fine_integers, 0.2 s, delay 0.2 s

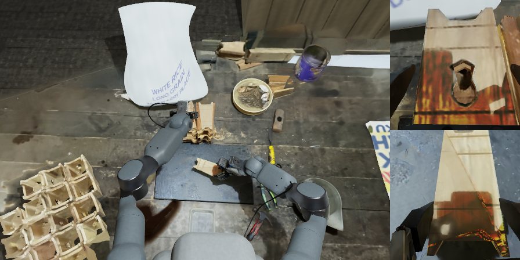R 529 -46 86, 18 59 -78, 96 -29 0, 73. L 802 126 231, 64 1 -77, 0 -100 -1, 101. Camera 55 27 1548, 44 3 -90, 4 -100 -1
52900,-4631,8645,-21265,-15799,-7417,7261,80153,12637,23068,-29493,-42,-10633,10097

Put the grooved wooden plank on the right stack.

52944,-4611,8693,-21249,-15790,-7449,4880,78715,14716,27821,-29606,339,-10672,10140
